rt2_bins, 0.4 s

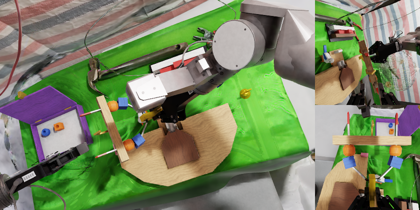R 382 -4 164, -9 73 -68, 99 12 0, 11. L 348 144 240, 23 -89 -40, -19 -44 88, 25. Camera 278 -105 713, 21 16 -96, -29 -93 -22

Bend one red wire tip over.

0 118 82 167 155 132 130 255 103 97 164 103 28 129 161
